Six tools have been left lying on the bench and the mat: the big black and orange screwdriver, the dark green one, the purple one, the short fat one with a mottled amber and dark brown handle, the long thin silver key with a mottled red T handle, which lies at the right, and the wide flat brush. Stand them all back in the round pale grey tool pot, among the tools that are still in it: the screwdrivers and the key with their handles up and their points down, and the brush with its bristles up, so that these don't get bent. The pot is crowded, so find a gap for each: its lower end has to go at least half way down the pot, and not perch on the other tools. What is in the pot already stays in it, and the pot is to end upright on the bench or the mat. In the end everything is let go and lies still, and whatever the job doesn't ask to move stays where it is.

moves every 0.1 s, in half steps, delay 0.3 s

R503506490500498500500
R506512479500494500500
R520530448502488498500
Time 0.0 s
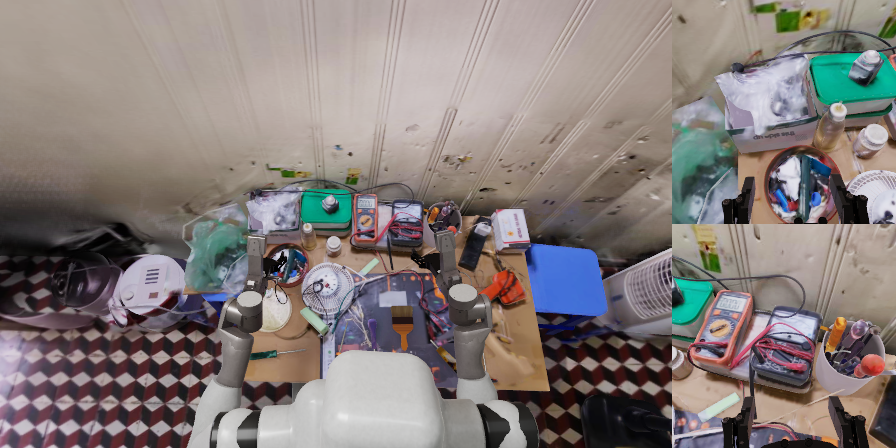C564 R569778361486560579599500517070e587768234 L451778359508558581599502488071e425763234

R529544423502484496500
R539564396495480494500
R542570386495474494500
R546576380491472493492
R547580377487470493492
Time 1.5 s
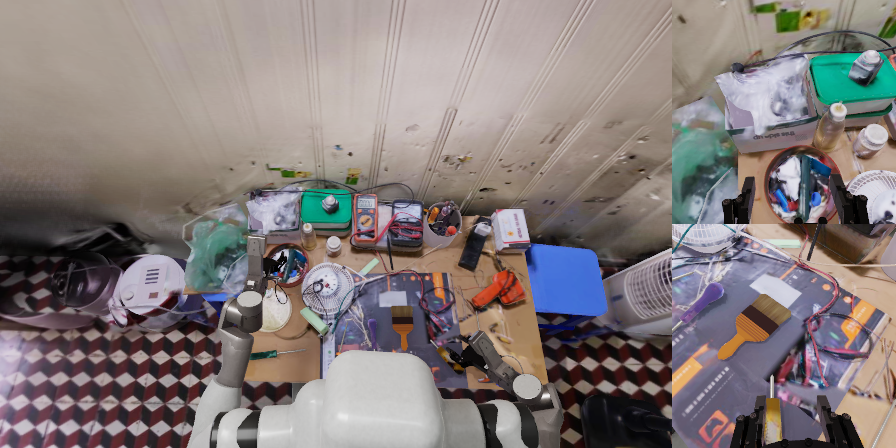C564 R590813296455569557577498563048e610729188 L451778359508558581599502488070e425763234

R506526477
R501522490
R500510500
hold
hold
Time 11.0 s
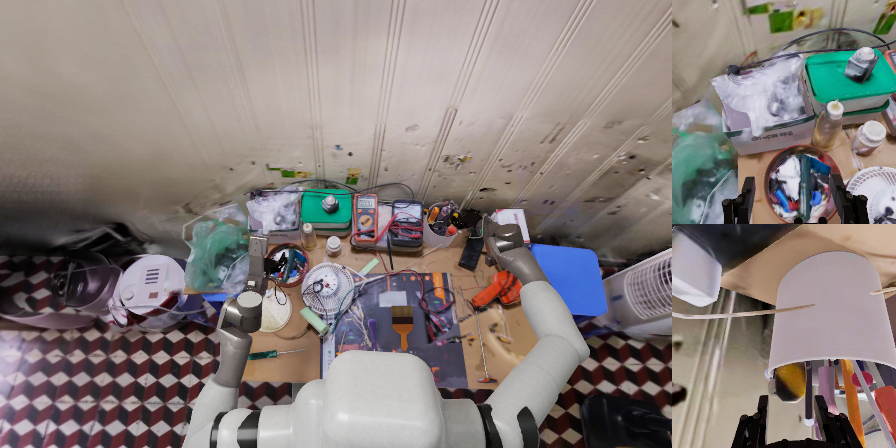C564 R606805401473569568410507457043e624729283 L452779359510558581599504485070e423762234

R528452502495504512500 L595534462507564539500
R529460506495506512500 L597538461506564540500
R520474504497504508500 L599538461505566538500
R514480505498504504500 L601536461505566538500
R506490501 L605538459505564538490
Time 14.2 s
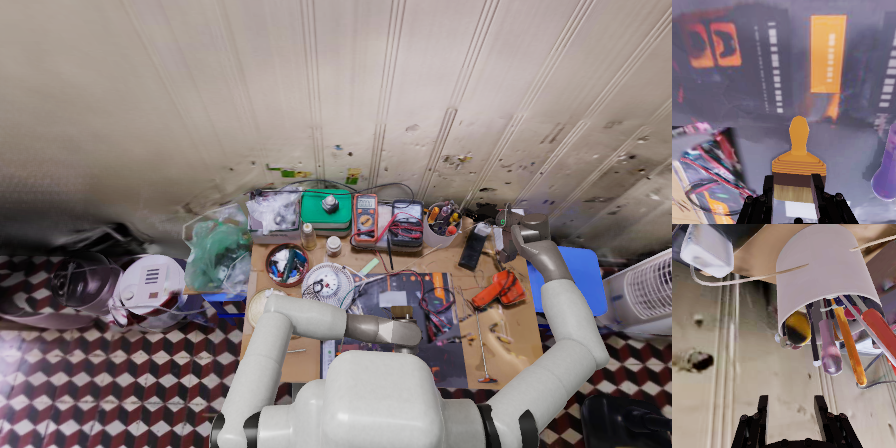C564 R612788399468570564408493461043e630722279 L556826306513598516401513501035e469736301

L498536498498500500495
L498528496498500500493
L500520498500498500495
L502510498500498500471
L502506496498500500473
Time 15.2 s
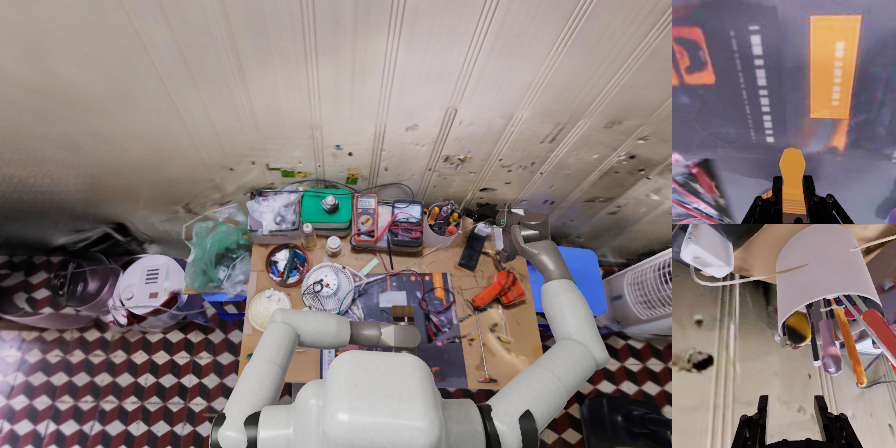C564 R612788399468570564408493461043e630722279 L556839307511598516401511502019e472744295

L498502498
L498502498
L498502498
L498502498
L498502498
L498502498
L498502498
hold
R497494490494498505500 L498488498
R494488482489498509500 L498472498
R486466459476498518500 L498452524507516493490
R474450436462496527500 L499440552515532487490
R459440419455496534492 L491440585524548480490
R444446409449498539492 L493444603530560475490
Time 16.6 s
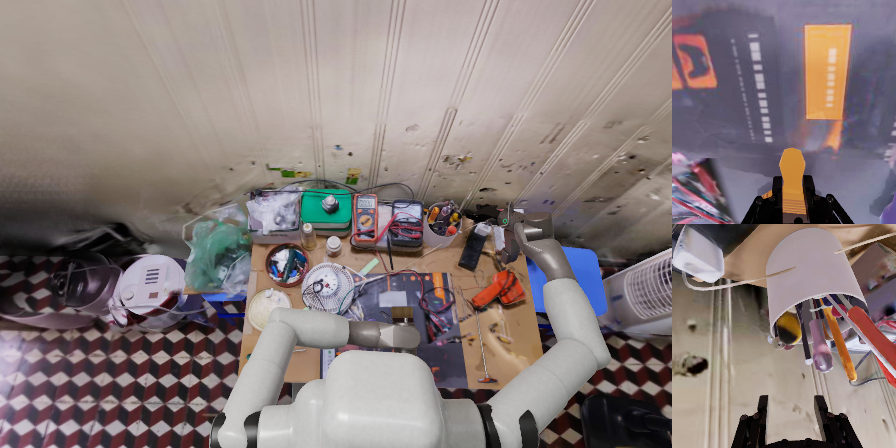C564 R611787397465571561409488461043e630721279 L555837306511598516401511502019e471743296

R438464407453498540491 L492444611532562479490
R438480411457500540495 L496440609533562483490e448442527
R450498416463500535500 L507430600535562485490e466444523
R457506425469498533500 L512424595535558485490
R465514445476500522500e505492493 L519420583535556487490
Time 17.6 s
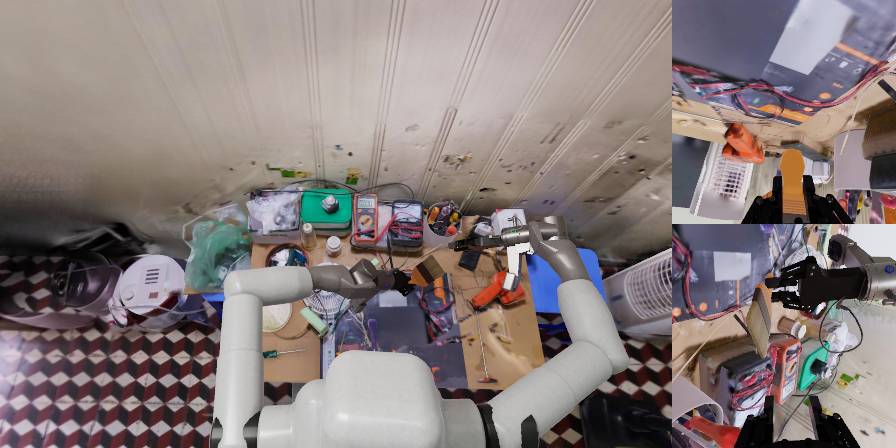C564 R587775358420560511440421490032e634714277 L561804345564574517463511592019e452716311

R498502498e502484504 L506472524512516495490e502502500
R498504498e502482504 L507482515506506495490
R504504498 L505492506
L504494504
L504494502
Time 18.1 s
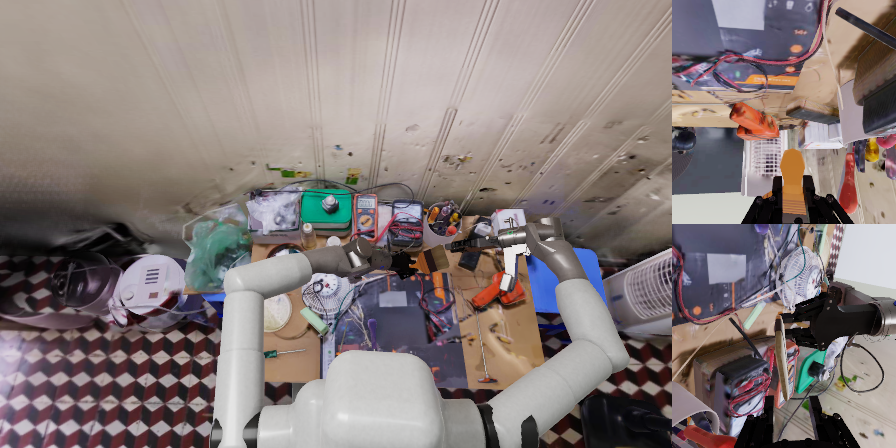C564 R585776358420559510441420491032e634713278 L563795353572568512485499599019e453711312

L504494502
L504494502
L504494502
L502496502
L502496502
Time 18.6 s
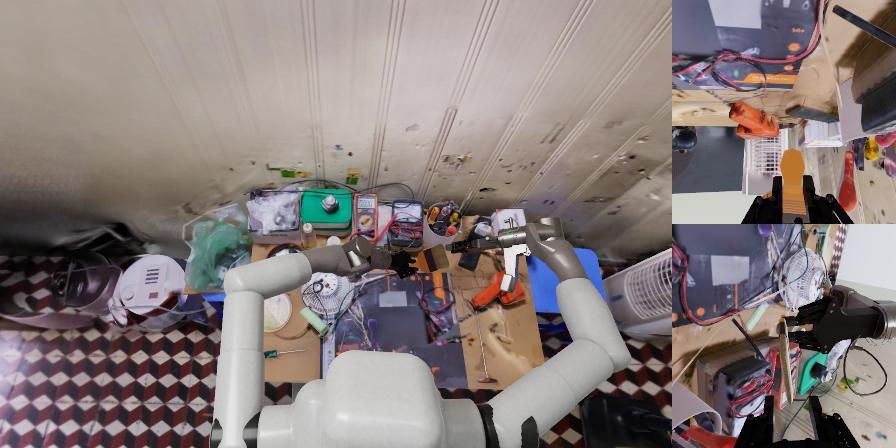C564 R585776358420559510440421491032e634713278 L563795353573568512485499599019e453711312

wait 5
R482516502504498500500
R464532501510494499500
R451540496510492499500
R449538496508492499500
R462528499504494500492
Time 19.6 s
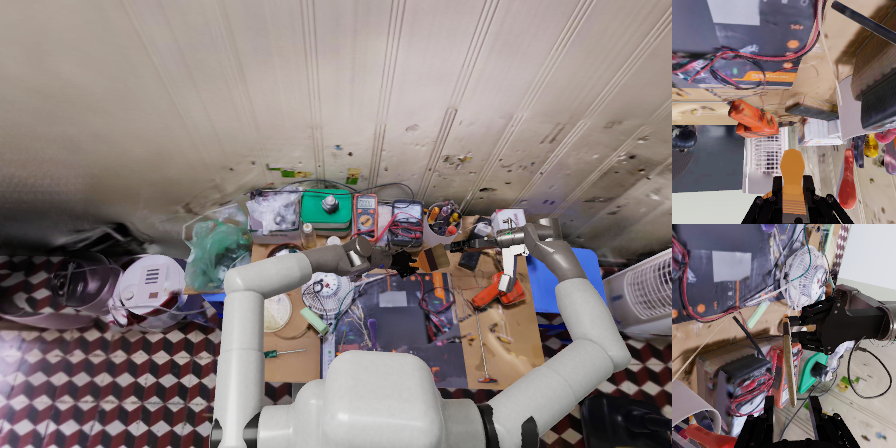C564 R585777358420560511439421489032e634713278 L563794353573568512486498599019e454711312

R476518500500498500492e493496513
R490506501500500500470e499492506
R498502498500498498474
R498500500500500500486
R500502500500500500491
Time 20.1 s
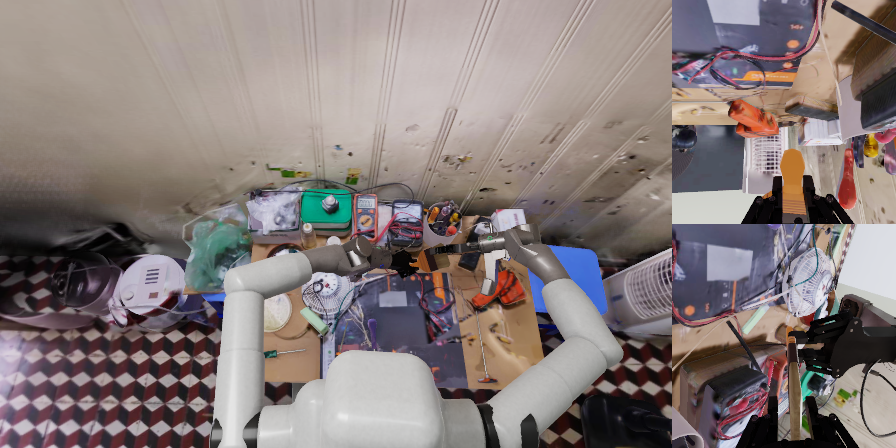C564 R575785358420559511440422481020e632715279 L563794353573568512486498599019e454711312

R500502500500500500491
R502502500500500500491
hold
hold
hold
hold
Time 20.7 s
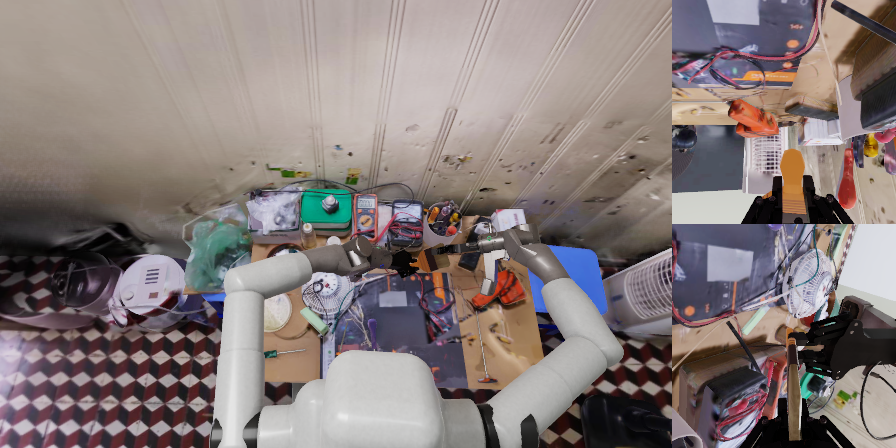C564 R574785358420559511440423481009e632715280 L563794353573568512486498599019e454711312

L500500500498500500518
L500500500498500500518
L500500500500500500515
R496496500
R496496500
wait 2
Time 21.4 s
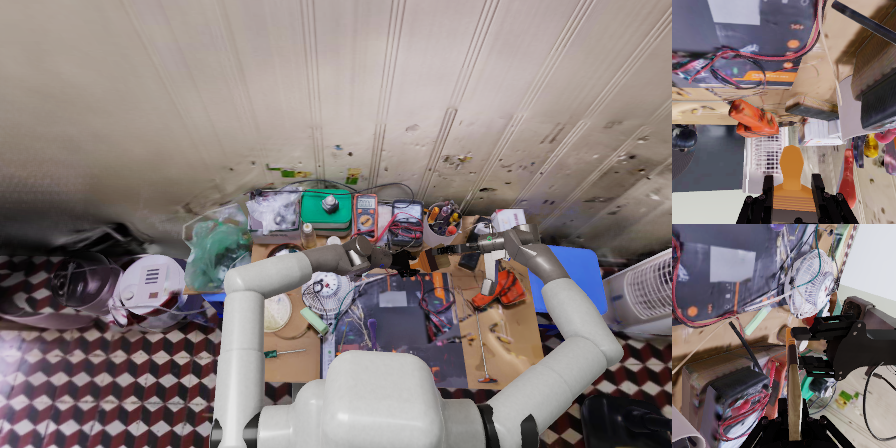C564 R575786358421560511439423481009e632715280 L563794353573568511486499599036e454711312

L490492499
L480482498
L451474492499494506500
L430468484495488512500
R496494504498502498492 L404488464488478525500
R493488509498504496492 L387510452485470533500
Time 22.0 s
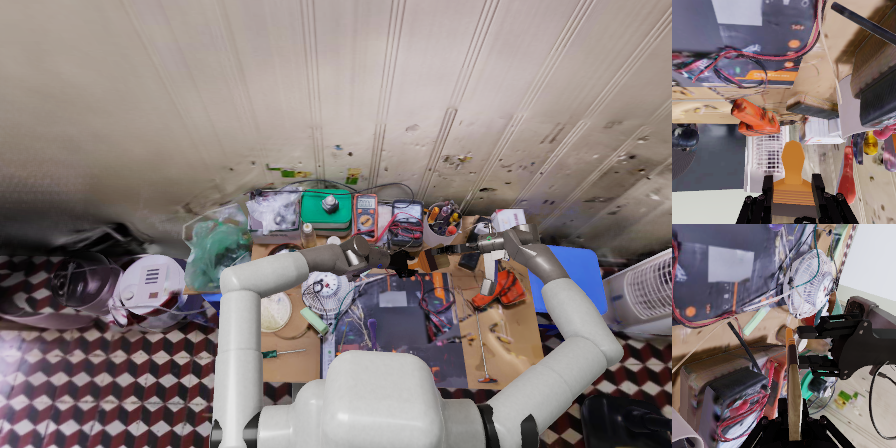C564 R575785358420560511440423481009e632715280 L560792353572568512485499599036e450709312

R489456535495508490492e495474516 L382518440483472534500
R491432559493512487492e489464531 L382516442483476532500
R508422574497520486492 L383514444484480527500
R531430574497528486492 L381514444486482525500
R548444564497532488492 L385514446486484525500
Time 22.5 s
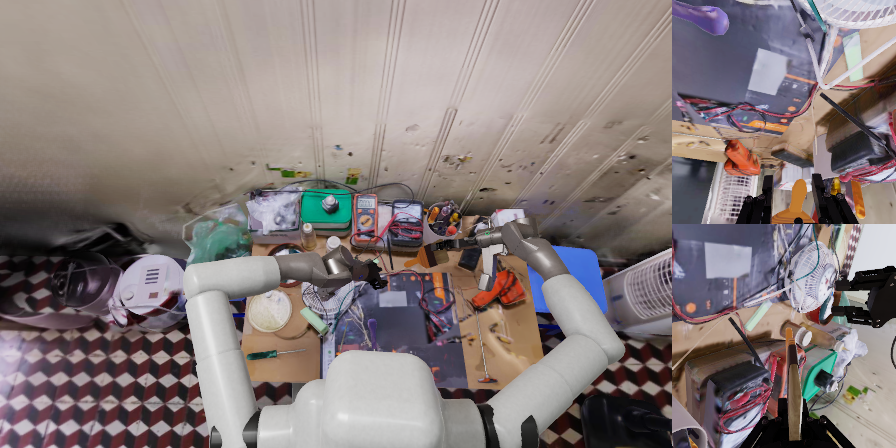C564 R574780362424564512435425488009e632713281 L534793343549586516462504593036e433700309

R553454560499534488492 L393514449488486523500
R563466551497538486492 L408512458492490519500e453500472
R568472546497542484492e509458491 L420512461491492517500e460502473
R572478542494548478492e511458487 L441510467493492511500
R576482540492554475492 L451510472495494508500
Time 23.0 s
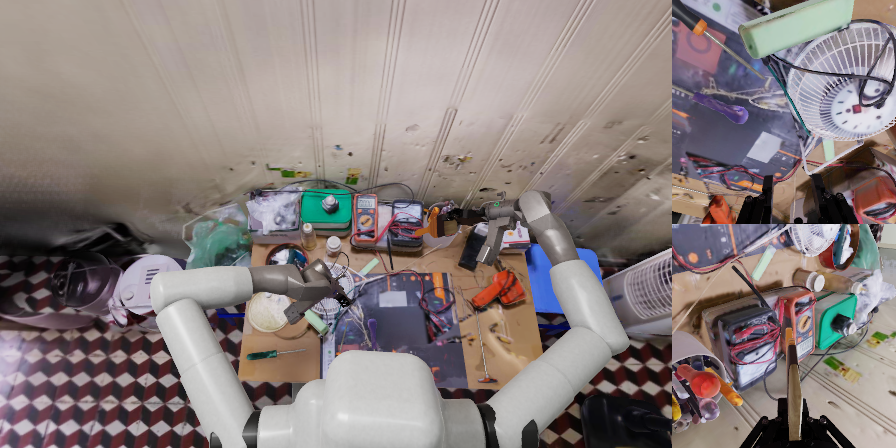C564 R581767378436572526427432508009e631706284 L507796331527595512449504586036e421695303

R563486533490560473492 L466506483497496506500
R556494525485564471492 L481504490497498506500
R531500515481560470492 L492502495
R515504511479558468492
R488510505475552468492 Le504486502
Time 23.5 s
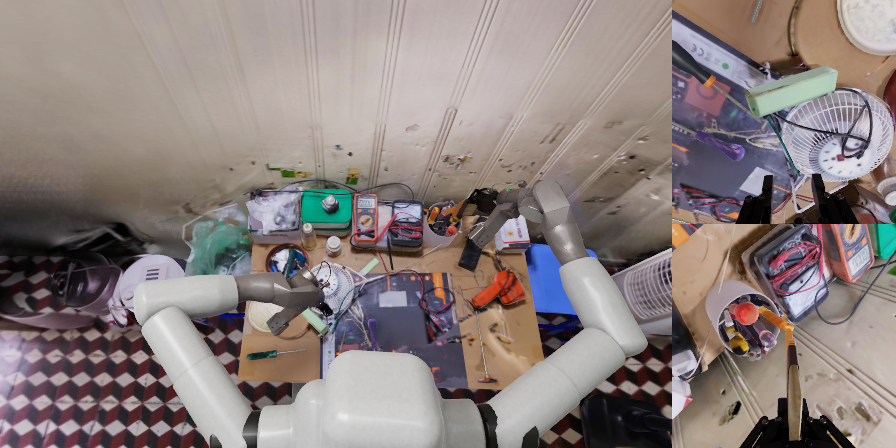C564 R603762390476586545431452554009e632698284 L492799324516598508443503582036e413695298

R478514500473550468492 Le504484502
R468526499478540474492
R466538499480530480492
R484552499487516487492e435500542
R501554506497504494492
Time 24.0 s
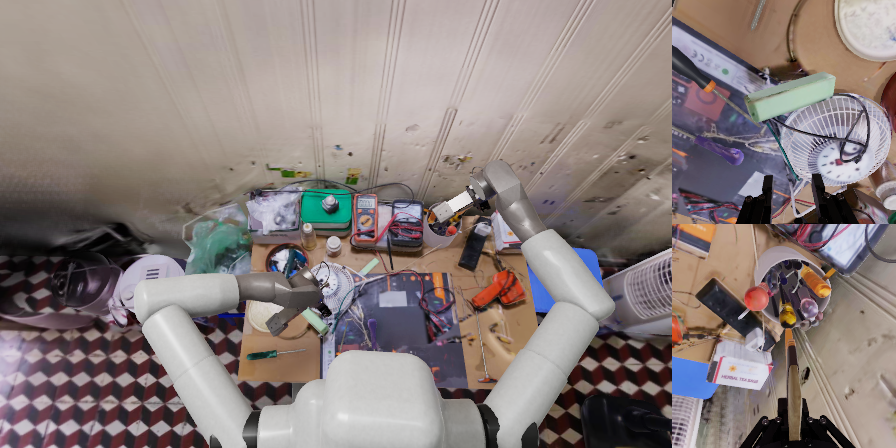C564 R605765391521594525460485590009e619694298 L491799323515599508443502582036e414694299

R512538505
R508526499
R502512500e490492505
R502506500e492490505
R506496503
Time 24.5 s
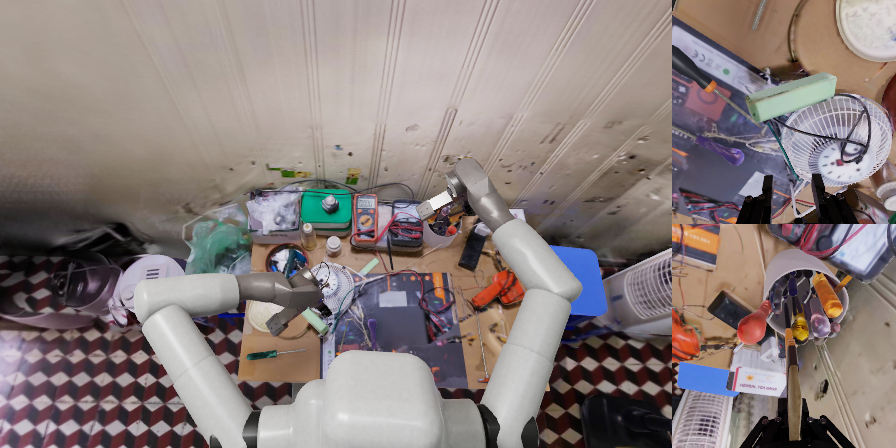C564 R602775391530594516469493595009e607695306 L491799323515599507443502582036e414693299

R504498504
hold
hold
hold
hold
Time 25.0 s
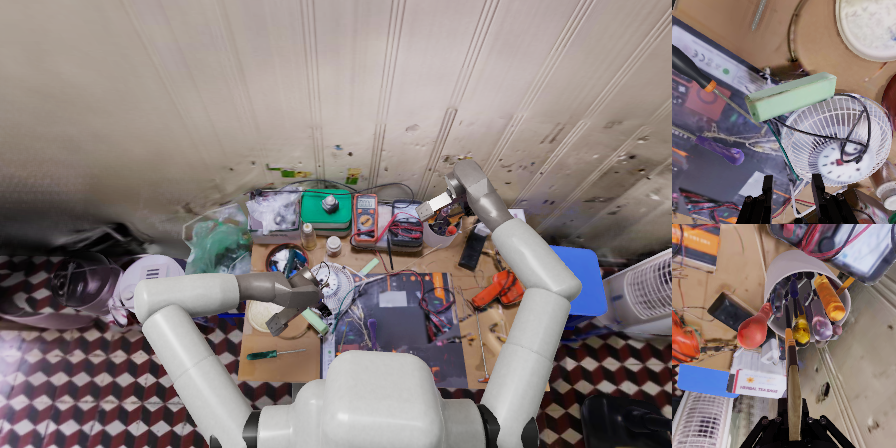C564 R602776391530594516469493595009e607695306 L492799323515599508443502582036e414693299

R500510502498500502506
R498520504
R498532502
R500536502
R504546502e481510510
R504554502e477514510
R510554501
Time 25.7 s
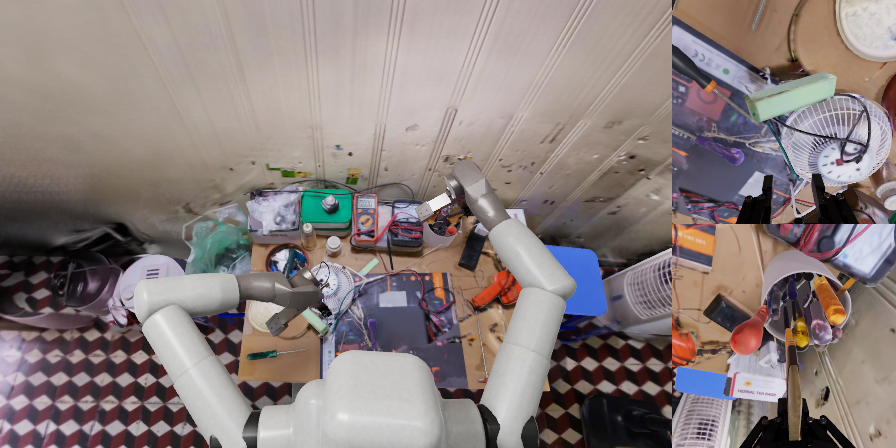C564 R603780392529594516469493595009e605697307 L492799323515599508443502582036e414693299

R508556501
R506558499
R506560499
R504550498
R504540498
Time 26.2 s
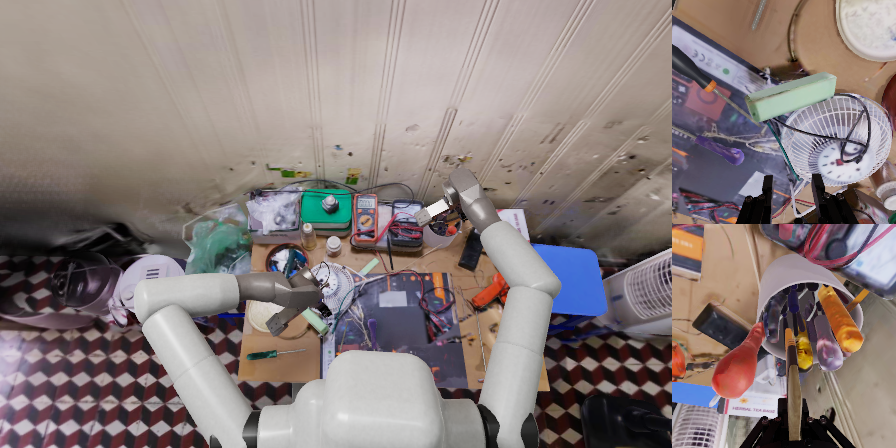C564 R604792394529594516469493595009e600702309 L492799323515599508443502582036e414693299

R502522498
R500510496
R498504498
hold
hold
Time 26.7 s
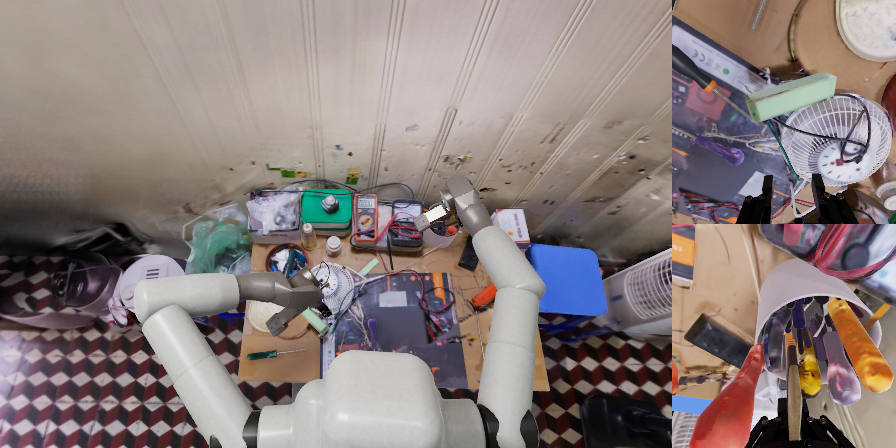C564 R605801394529594516469494595009e596708310 L492799323515599508443502582036e414693299

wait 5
R500500500498500500514
R500500500498500500513
R500500500500500500509
hold
hold
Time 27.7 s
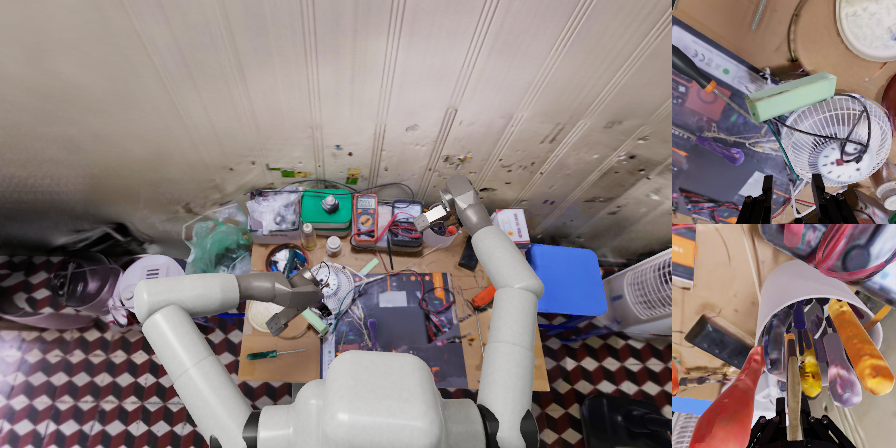C564 R605801394529594515469494595016e596708310 L492799323515599508443502582036e414693299

hold
hold
R496484498
R492470497
R485434493
R477406488
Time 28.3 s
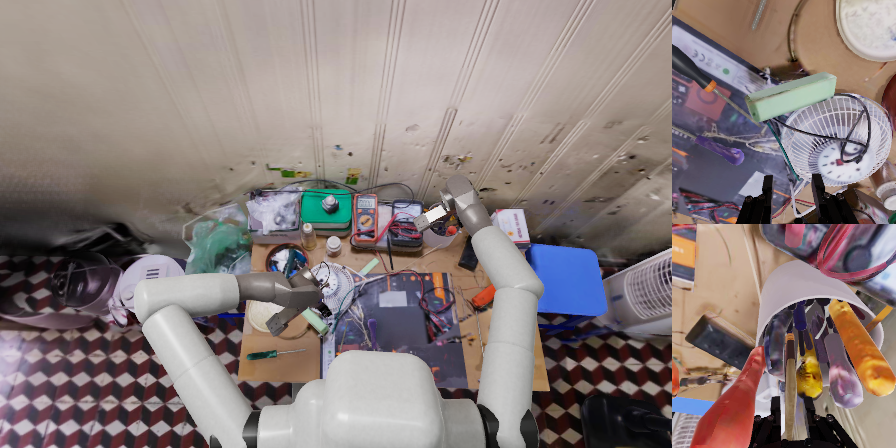C564 R605801394529594515469494595021e597707310 L492799323515599508443502582036e414693299

R464388479492488503500
R455384466484478505500
R432434438473464514500
R412486413464452521500e511464491
R409526400462452523507e504480496
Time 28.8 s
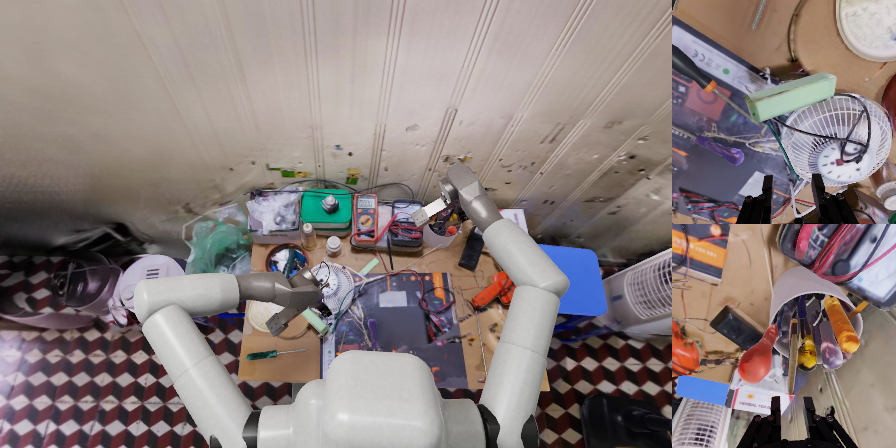C564 R598782389528595511464499593021e603696308 L492799323515599508443502582036e414693299

R417536401466454521507
R419550399468456519507
R419558397468458519500
R416564395468460519505e475518514
R417566397470460519500e463518517
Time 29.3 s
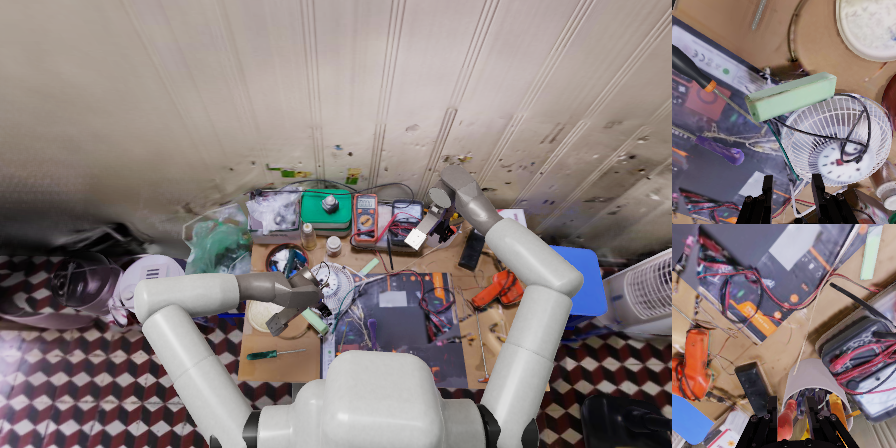C564 R576782366508599489429514569027e605690307 L492799323515599508443502582036e414693299

R423566396471460517500
R423568396471464517500
R422570394473466516500
R420570395475466516500e443538515
R427568398479470516500e439536513
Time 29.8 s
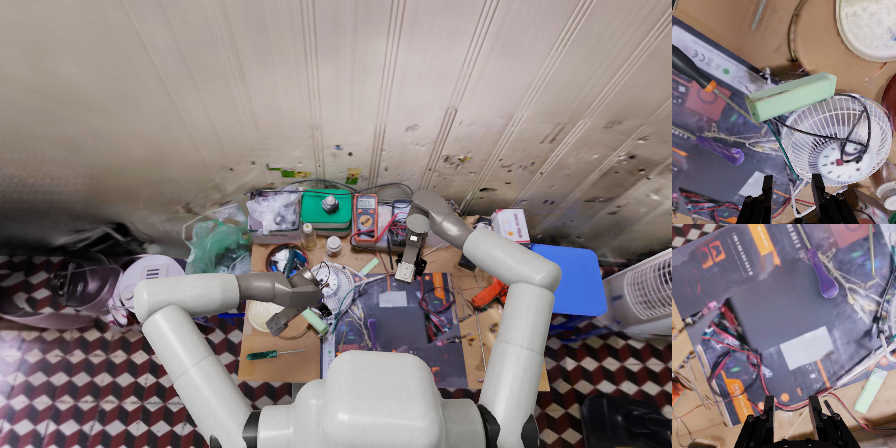C564 R555797341500593464407513534032e598696310 L492799323515599508443502582036e414693299

R437566405481472512500
R451558418485476507500
R454554430487480507500
R465546449491486507500
R475542462492492505500
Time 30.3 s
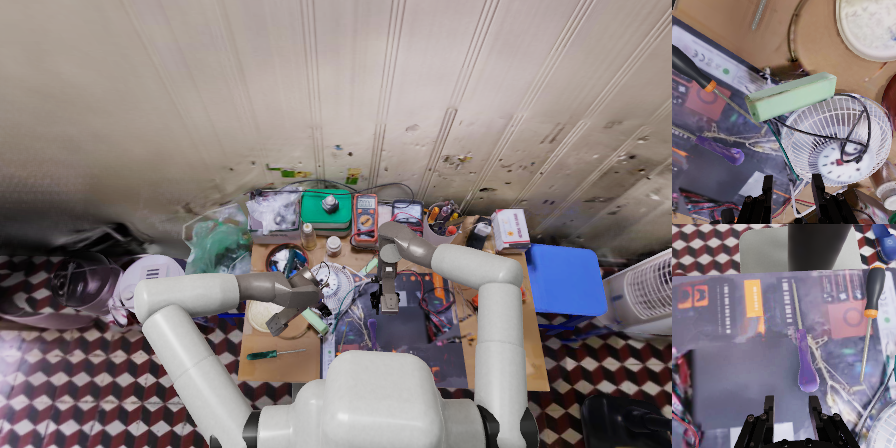C564 R538811319499586449400504508032e586706313 L492799323515599508443502582036e414693299

R488532481
R495524492
R500512498
R500504496
hold
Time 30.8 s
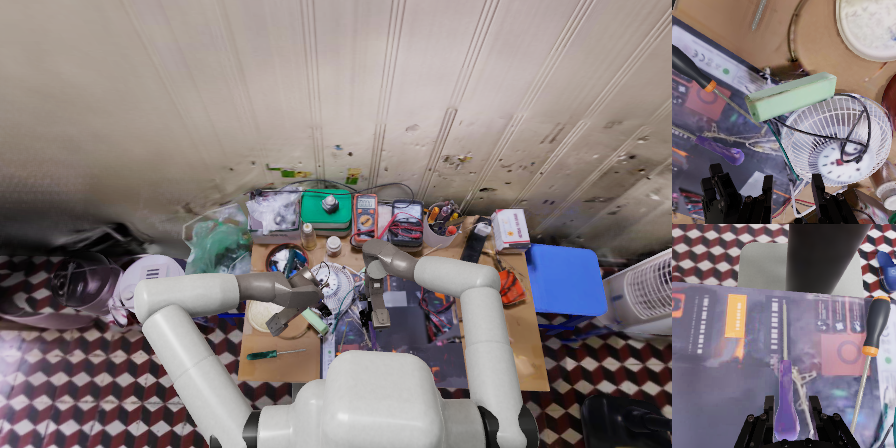C564 R530823307501582442400499497032e578717312 L492799323515599508443502582036e414693299

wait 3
R506524495
R511548493
R509548491
R503538494
R500534498
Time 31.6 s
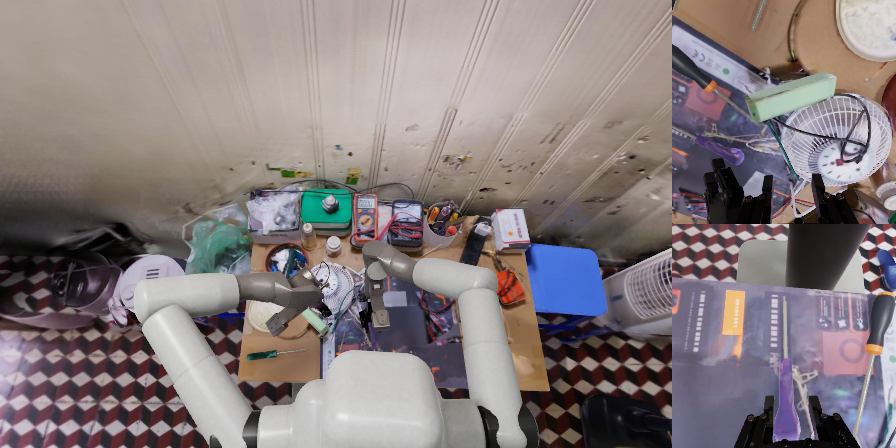C564 R531827307501582443400499497032e577719311 L492799323515599508443502582036e414693299

R500534498
R500526498
R500518498e499522490
R502508500500500500467e505514493
R498502498500500502467
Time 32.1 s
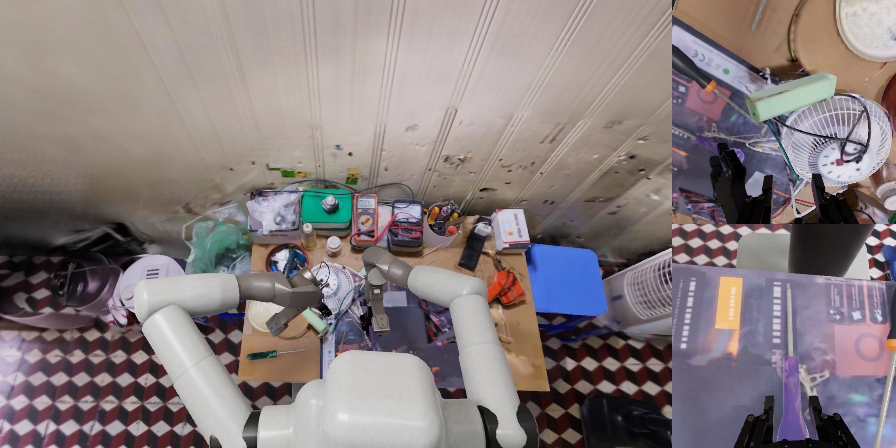C564 R531836306501582442400499497032e574727309 L492799323515599508443502582036e414693299

R500500500500500500480
R500500500500500500483
R500500500500500500483
R500500500500500500483
hold
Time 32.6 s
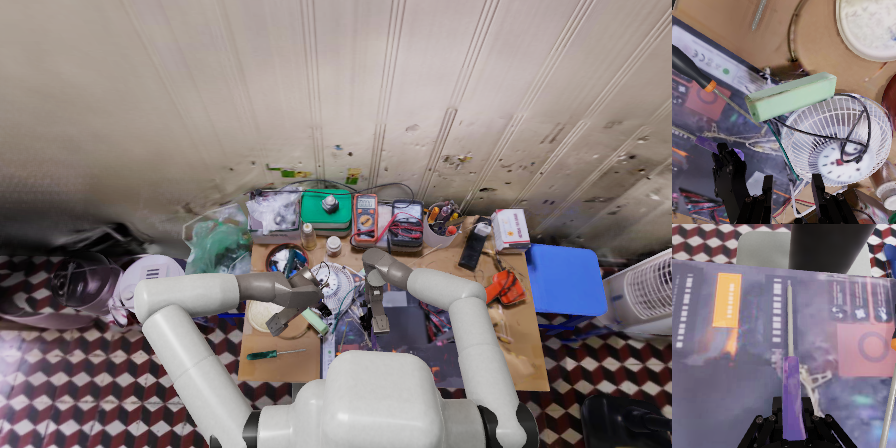C564 R531837306501582443400499496018e574728308 L492799323515599508443502582036e414693299

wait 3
R500484500
R500470500
R508446527510500505490
R514430549519498510490
R523414582531500515490
R527408602538502521490
R532404610540506521490
R534406609542508520490
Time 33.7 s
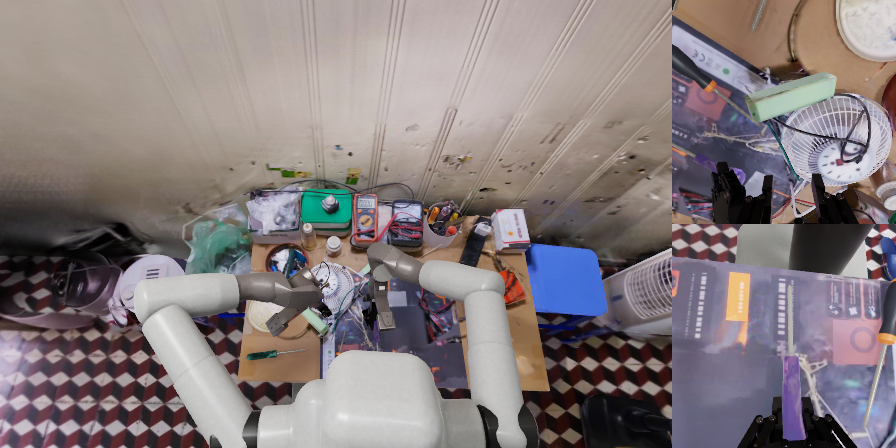C564 R533827312498587450400495495018e584719310 L492799323515599508443502582036e414693299

R536406607542510520490
R538406607542514518490
R540408607542516516490e582476451
R539408605542518516490e574486447
R541410605542520516490
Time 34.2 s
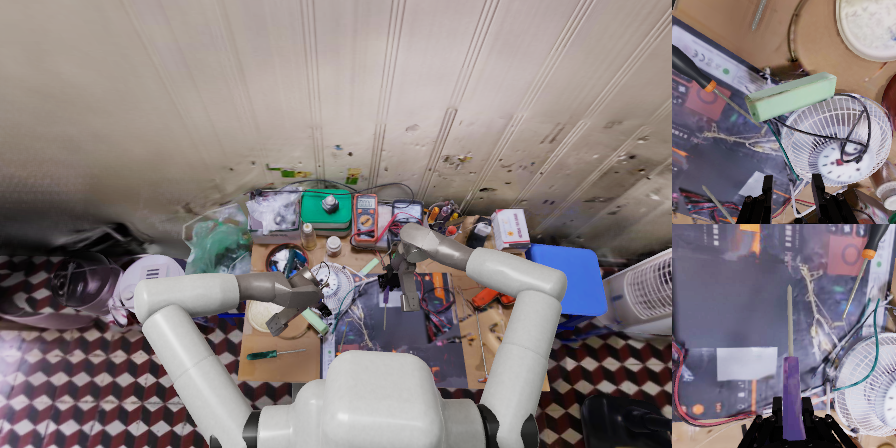C564 R542805339480597485402479496018e608702305 L492799323515599508443502582036e414693299

R545412604543522514490
R549414604541524512490
R553416602539524511490
R559418603539526507490
R563422603539528505490
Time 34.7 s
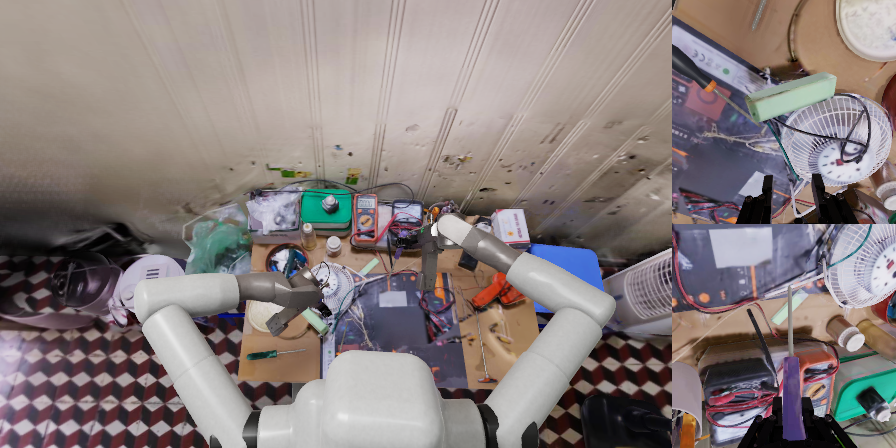C564 R552783367469591527406467503018e624698294 L492799323515599508443502582036e414693299

R569430602534530501490
R577438602530530497490e500512500
R587454601523530490490e489512513
R593474596517528486490
R596498584504522476490
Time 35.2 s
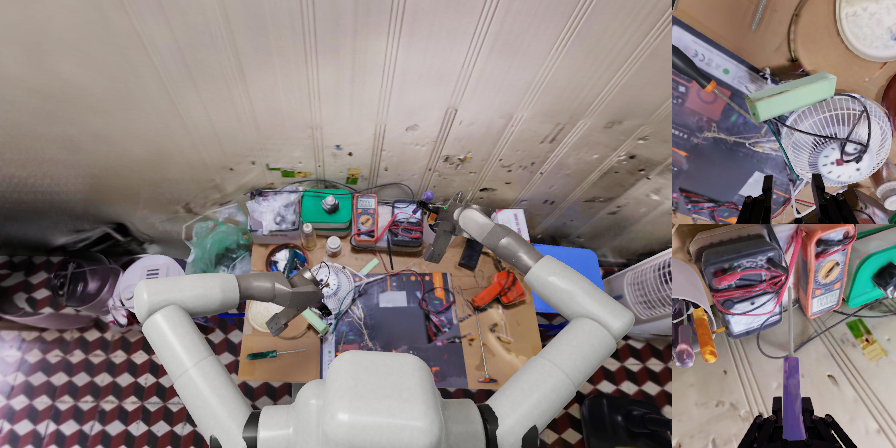C564 R569764394477575562409461513018e628697289 L492799323515599508443502582036e414693299

R597518572493518470490
R581536551487510469490
R569546534483506469490
R542552516486502479490
R518550504493500489490
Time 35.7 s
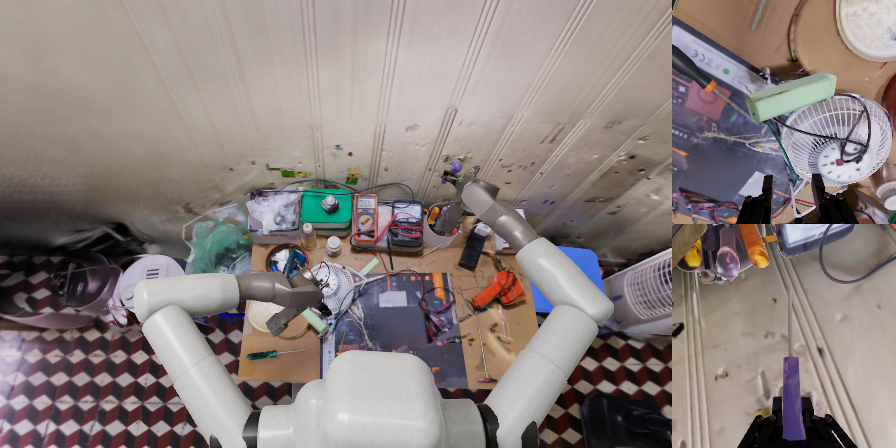C564 R592762415504572569407477529018e621698297 L492799323515599508443502582036e414693299

R506540497495500494490
R500526496
R498510500
R500504500
hold
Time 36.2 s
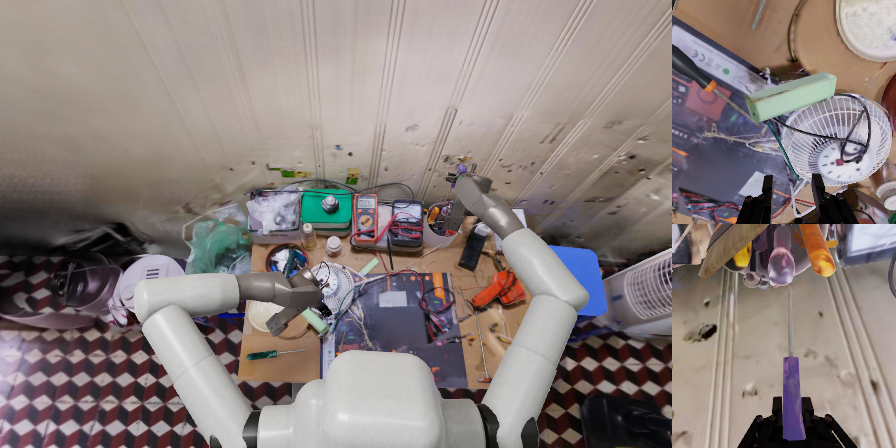C564 R600773418515577562405492532018e613700303 L492799323515599508443502582036e414693299

hold
R500508498500500500507
R498514496
R495520494
R495520494
R495526494
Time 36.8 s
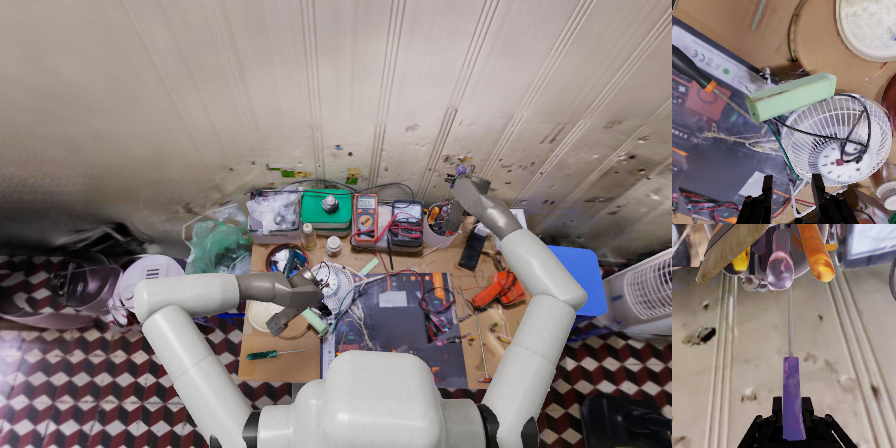C564 R599774418515577562406492532018e612701303 L492799323515599508443502582036e414693299

R495534494
R493546493
R493552491
R493556489
R493558489
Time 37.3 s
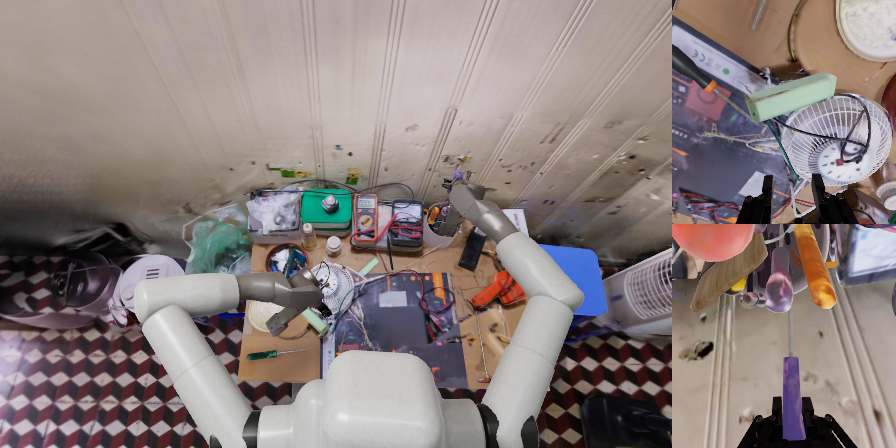C564 R598780417515577563406492532018e612703303 L492799323515599508443502582036e414693299

R493558489
R493558489
R495548490
R495538492
R498520496
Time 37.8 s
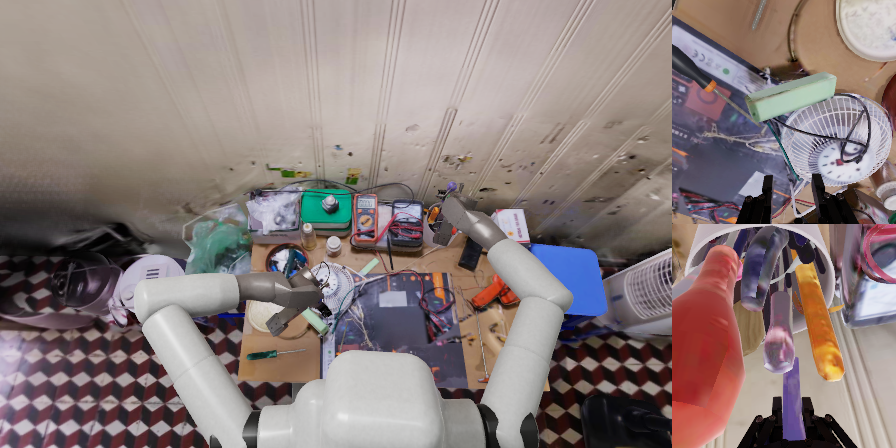C564 R597793415515576563406492532018e610709304 L492799323515599508443502582036e414693299

R500508498
hold
hold
hold
hold
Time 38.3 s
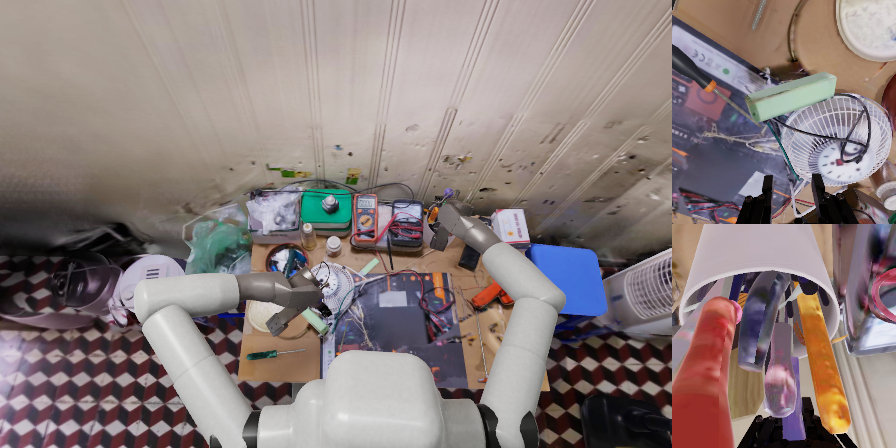C564 R596800413515577562405492532018e608712304 L492799323515599508443502582036e414693299

R500500500500500500520
R500500500500500500520
R500500500500500500514
hold
hold
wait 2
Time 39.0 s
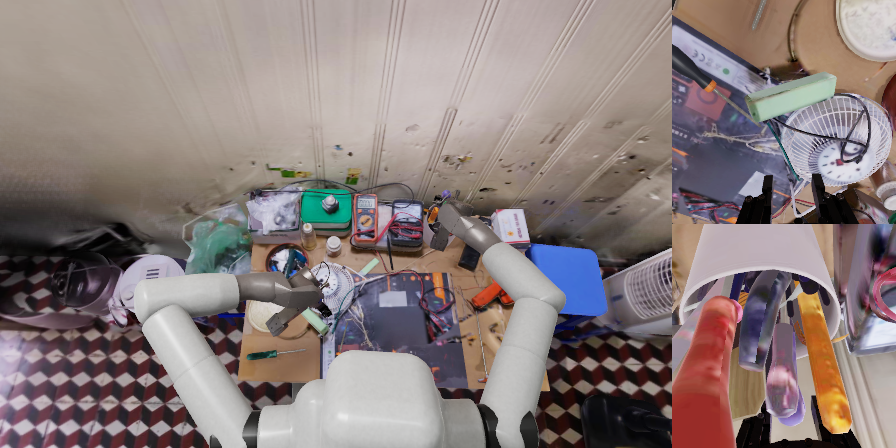C564 R596800413515577562405493532037e608712304 L492799323515599508443502582036e414693299

R500486496 L497504492496496500500
R499474492 L495510484492492501500
R499440484 L494524454488474501500
R496416478 L495534426484458497500
R495418470496490504500 L507544401478452502507
R496434458491478507500 L519550394477446510507
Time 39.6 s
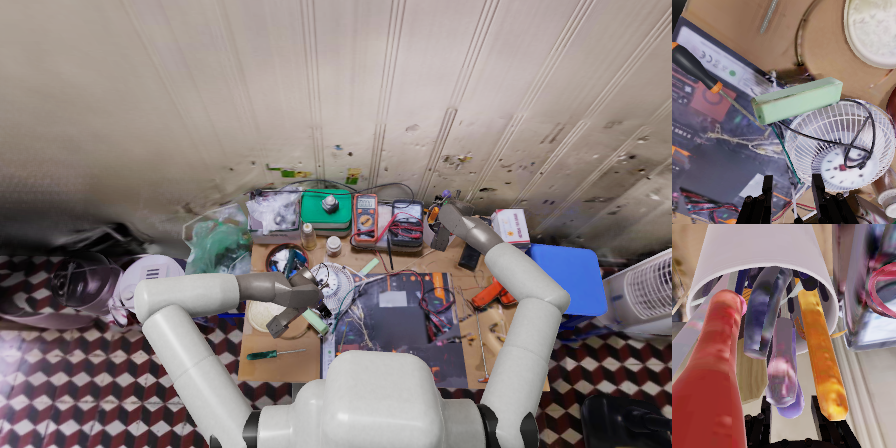C564 R596797412515577562405493532037e611710302 L491800321515599505438505578036e415694299

R504448459493478507500 L529554399476456518506
R505454467496482504500 L532554409472464523500
R502472478496490502500 L532552433474474524500
R503482486498494502500 L531550447476480524500
R499492492 L523544466483486518500
